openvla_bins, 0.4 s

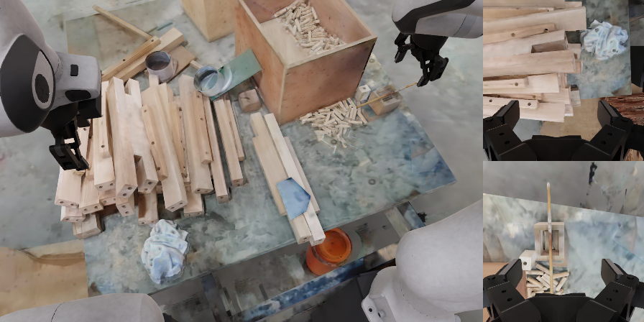R 436 -232 947, 1 49 87, 43 79 -45, 85. L -292 -30 671, 0 47 88, 18 87 -46, 85. Camera 882, -1 -49 -87

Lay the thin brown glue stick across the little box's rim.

done
